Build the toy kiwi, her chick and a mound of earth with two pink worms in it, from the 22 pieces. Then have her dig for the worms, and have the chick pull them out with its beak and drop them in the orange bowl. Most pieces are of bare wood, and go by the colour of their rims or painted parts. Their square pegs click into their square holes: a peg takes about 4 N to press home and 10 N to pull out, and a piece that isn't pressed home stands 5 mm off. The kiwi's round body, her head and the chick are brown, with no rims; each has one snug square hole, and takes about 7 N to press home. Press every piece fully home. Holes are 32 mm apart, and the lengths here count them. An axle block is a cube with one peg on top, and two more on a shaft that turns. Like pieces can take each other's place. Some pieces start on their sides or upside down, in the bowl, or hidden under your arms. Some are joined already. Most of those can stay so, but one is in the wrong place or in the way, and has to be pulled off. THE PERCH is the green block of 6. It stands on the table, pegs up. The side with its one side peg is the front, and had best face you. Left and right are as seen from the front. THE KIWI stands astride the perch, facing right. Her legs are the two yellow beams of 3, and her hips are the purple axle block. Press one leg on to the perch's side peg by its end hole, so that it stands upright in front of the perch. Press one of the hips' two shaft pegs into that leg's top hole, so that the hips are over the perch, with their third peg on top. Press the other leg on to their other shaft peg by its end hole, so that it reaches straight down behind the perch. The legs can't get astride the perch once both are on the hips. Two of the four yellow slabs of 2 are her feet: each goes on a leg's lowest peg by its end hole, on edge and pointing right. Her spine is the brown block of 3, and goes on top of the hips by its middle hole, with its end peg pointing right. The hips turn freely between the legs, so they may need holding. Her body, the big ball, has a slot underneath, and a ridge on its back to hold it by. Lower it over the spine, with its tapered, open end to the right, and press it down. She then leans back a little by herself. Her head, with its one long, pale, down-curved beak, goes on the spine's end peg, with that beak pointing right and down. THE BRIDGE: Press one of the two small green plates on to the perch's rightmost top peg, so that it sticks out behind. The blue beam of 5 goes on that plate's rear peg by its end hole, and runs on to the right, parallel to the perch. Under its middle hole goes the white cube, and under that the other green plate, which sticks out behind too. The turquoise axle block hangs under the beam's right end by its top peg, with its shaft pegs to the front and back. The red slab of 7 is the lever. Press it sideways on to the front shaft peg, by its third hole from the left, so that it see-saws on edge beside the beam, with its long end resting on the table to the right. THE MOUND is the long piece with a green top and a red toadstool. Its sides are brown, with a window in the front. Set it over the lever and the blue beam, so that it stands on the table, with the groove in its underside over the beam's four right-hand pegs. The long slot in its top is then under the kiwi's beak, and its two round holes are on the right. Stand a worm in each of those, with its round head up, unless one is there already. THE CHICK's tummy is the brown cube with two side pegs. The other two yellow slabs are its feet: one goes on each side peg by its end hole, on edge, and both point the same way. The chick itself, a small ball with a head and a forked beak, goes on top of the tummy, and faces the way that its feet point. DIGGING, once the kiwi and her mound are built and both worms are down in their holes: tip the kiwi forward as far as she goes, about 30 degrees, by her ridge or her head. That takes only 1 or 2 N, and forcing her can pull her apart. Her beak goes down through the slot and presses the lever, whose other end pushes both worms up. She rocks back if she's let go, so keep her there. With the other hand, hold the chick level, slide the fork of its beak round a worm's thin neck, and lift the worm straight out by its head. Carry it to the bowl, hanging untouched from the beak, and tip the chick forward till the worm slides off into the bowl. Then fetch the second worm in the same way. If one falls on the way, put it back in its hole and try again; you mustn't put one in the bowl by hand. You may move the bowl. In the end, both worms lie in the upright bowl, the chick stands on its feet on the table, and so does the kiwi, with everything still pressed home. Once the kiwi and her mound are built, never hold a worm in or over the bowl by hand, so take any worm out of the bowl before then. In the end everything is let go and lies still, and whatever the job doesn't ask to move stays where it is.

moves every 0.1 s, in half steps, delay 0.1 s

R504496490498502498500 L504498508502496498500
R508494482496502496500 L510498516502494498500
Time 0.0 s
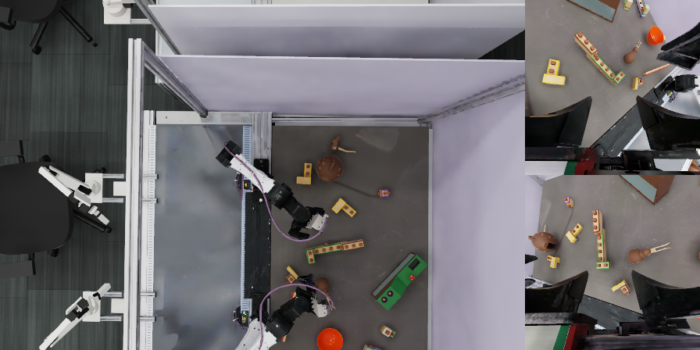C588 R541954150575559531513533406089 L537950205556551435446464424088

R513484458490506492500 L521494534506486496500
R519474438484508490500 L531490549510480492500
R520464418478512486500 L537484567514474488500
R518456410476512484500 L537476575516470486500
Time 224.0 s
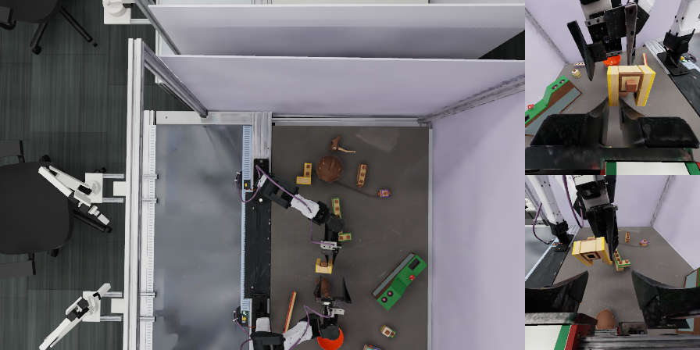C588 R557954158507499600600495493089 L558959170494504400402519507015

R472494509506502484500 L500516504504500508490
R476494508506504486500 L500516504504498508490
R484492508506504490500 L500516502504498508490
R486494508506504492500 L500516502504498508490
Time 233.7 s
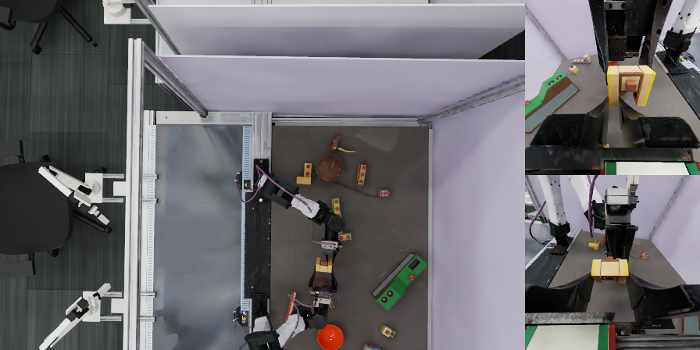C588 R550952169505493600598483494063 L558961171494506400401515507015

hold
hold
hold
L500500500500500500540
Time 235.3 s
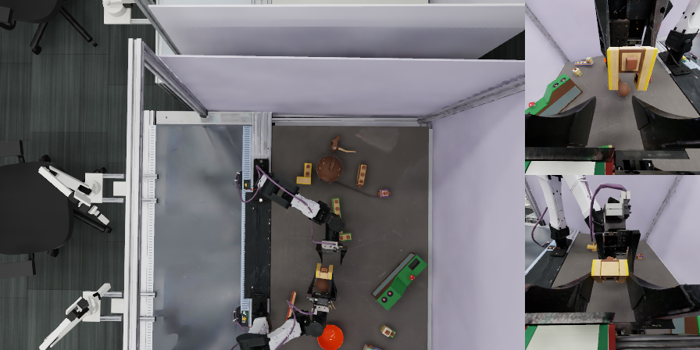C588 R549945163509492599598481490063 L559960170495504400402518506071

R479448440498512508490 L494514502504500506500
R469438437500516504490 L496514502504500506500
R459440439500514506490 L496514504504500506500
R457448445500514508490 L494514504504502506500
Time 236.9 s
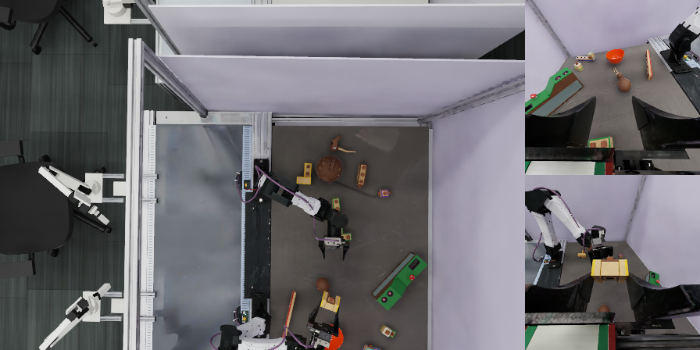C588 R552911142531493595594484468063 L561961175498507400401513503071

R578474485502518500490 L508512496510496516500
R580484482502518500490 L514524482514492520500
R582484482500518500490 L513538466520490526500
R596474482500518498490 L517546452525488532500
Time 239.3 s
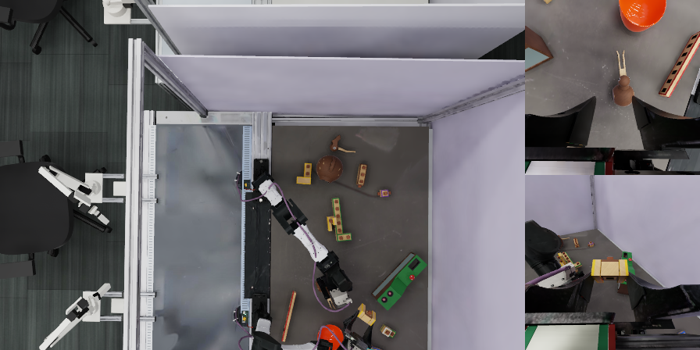C588 R588934124557496582581490443063 L562984141516569429406490469071

R468524479496508486490 L474544508534490507500
R470524481496508488490 L468542505530492507500
R476514484496506488490 L472538511526494507500
R478508488496506488490 L474538518526492507500
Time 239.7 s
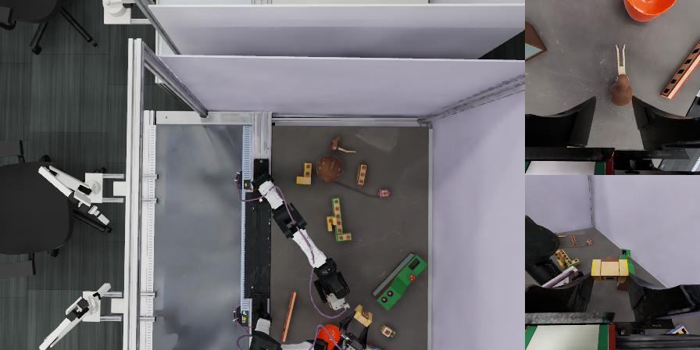C588 R585938122559495580580489441063 L560986140518576437406494466071

R480502490496504488490 L478534518524492506500
R478506490496504490490 L478532514524494506500
R478506490496504490490 L474532510524494506500
R480506490496504492490 L476530512522496506500
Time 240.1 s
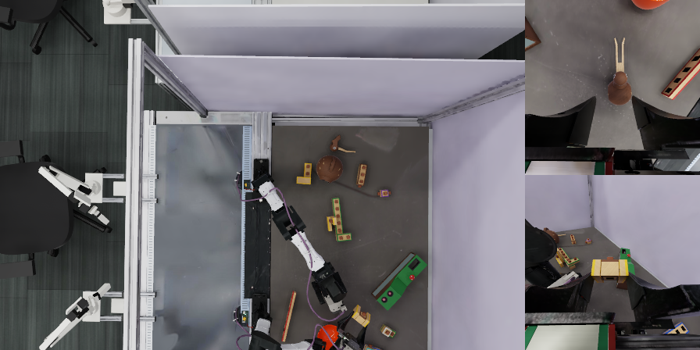C588 R584940121560495580579488440063 L558988140520580444407497463071

R482502492496504492490 L476530514522494506500
R486498492496504492490 L476530518522494506500
R486500494496504492490 L482526516518496506500
R488500494498504492490 L484524516514496506500
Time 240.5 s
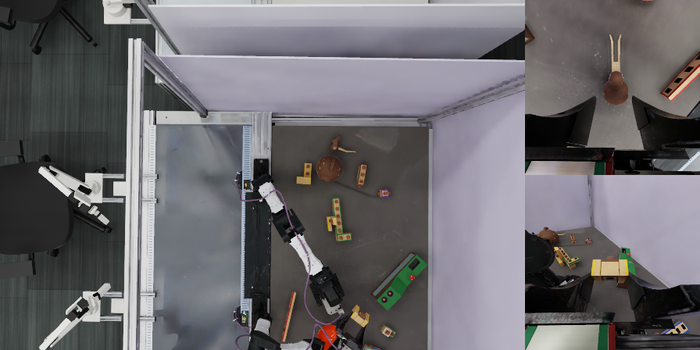C588 R583940121560495580579487440063 L556989139521584449407500462071

R488502492498504492490 L486522518512498506500
R488500492498504492490 L490520516510496506500
R490500492498504494490 L488520514508498506500
R490502492 L488520514508498508500
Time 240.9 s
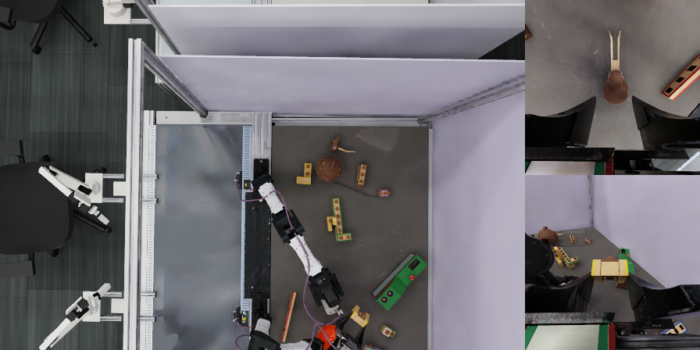C588 R583940121560494580579485440063 L555990140522585451408501461071

R490504494 L488518512508498508500
R490504494 L488518512508498508500
R490504494 L488518512508498506500
R490504494 L488518512508498506500
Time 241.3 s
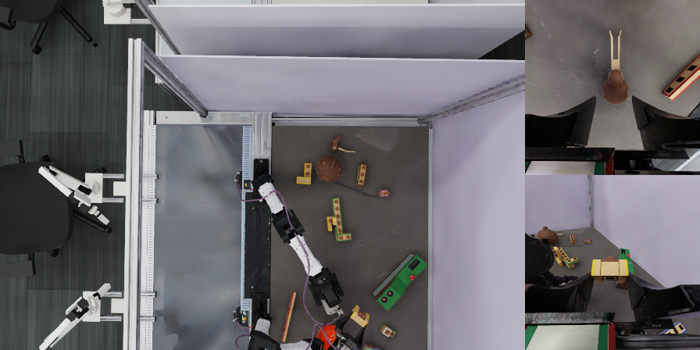C588 R583940121560494580579485440063 L555990140521585452408501461071

R490504494 L488520512508498506500
R492502494 L488520510506500508500
R494496494 L488520510506500508500
R498494496 L488520510506500508500
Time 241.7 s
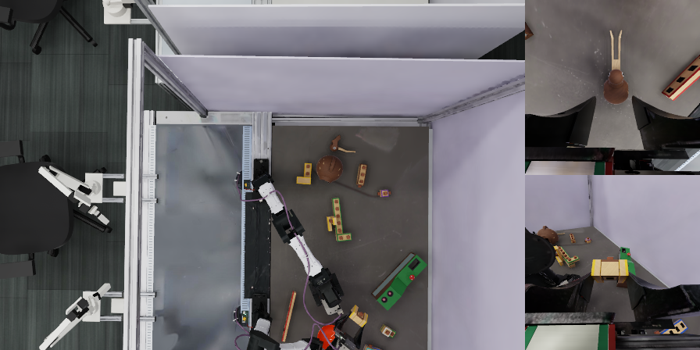C588 R581941121561494579578486439063 L555990140522585452408502461071

R500496496 L488520512508498506500
L488520512508498506500
L488520512508498506500
L488520510506500508500
L488520510506500508500
L488518510506500508500
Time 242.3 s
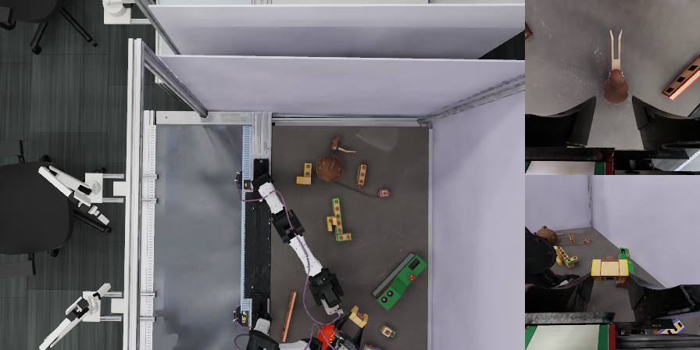C588 R581940120561493579578485439063 L555990140522585452408502461071

L490518510506500506500
L490516510506500506500
L490516508506498506500
L490516508506500506500
L490516508506500506500
L490514508504500506500
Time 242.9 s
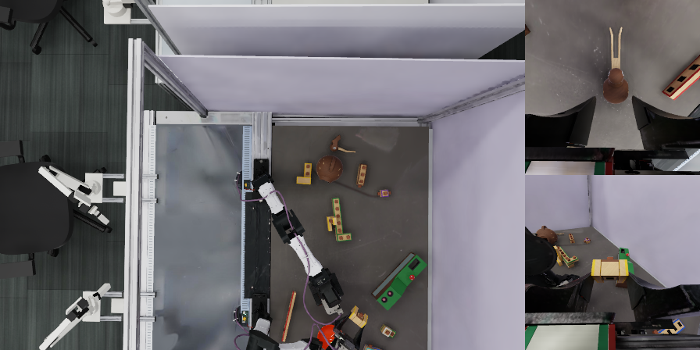C588 R581940120561493579578484439063 L555991141521586453408501461071

L492512506504500504500
L492512506
L492510506
L490510504
L490510504502502504500
L490510504
L490510504
L492512504
L494516500
L494522498
L496526496
L498528492
L500530490
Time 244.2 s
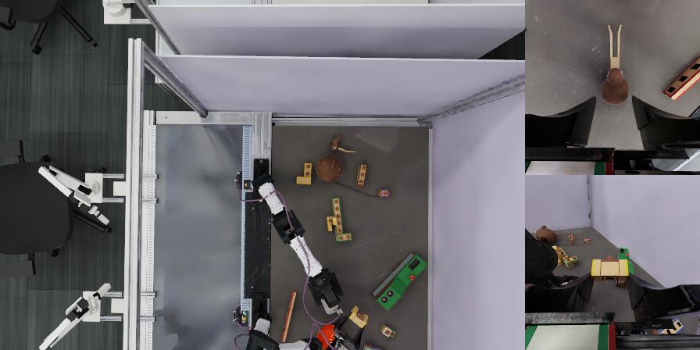C588 R581940120561493579577484439063 L554992140521586454408501461071

L502526488
L502520486
L504516482
L504514482
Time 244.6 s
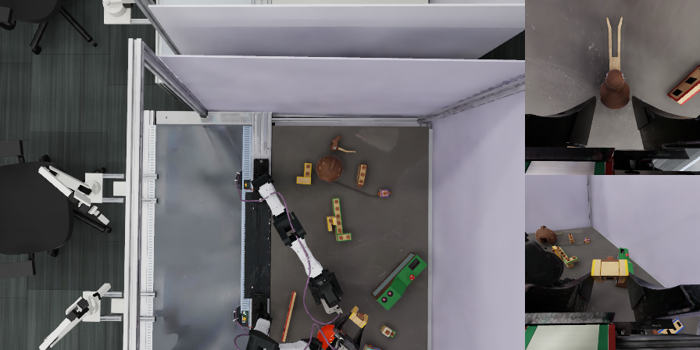C588 R581940120561493579577484439063 L554996140520587455408501461071

L504512480
L504514482
L506516482
L506516484
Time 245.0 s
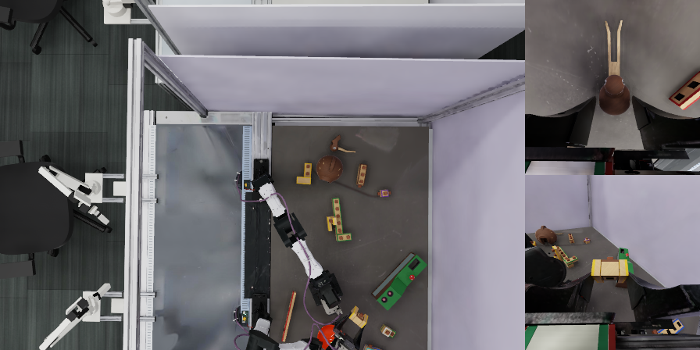C588 R581940120561493579577484439063 L555998139520587455408501461071

L504512486
L502506490
L502500490
L502498492
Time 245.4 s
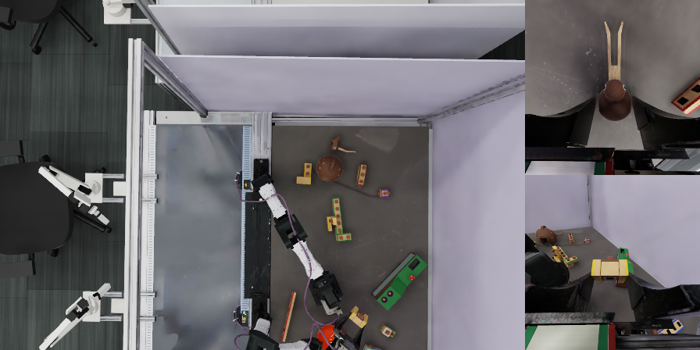C588 R581940120561493579577484439063 L555999138520587455408501461071

L500498492
L500498492
L500500492
L500500492
L500500492
L500500492
L500500492
L500500492
L500500494
L498500496
L498502498
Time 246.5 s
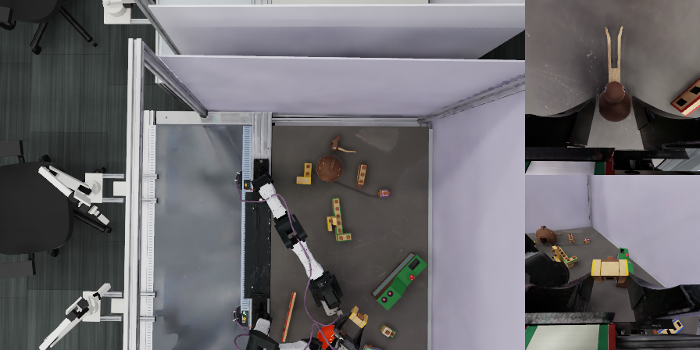C588 R581940120561493579577484439063 L556999137520587454408501461071

L498502498500500502460
L498502498500500502460
L498502500500500502460
L498502502500500502460
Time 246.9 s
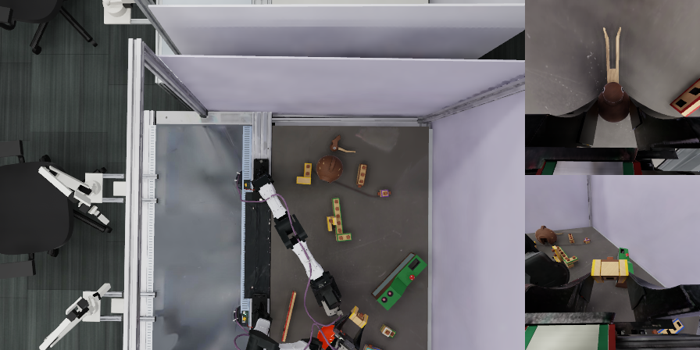C588 R581940120561493579577484439063 L556999136520586454408501461053

L498502502500500502460
L498502502500500502460
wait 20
L498494502
L498488502
L500476504
L500462506500498504490
L506454514498492510490
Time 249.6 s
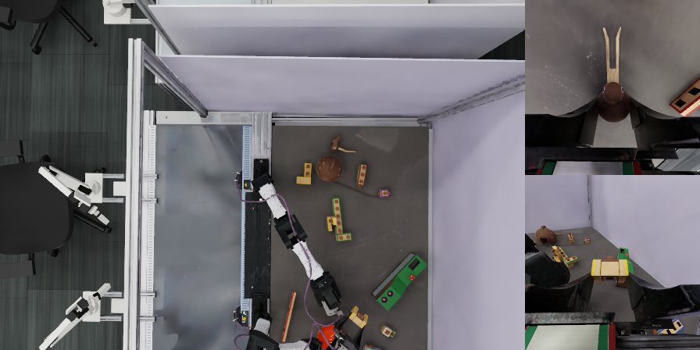C588 R581940120561493579577484439063 L555999136519587454408500461053

L514444520494484512490
L526446525492474518490
L537450535490468522490
L541446539487462526490
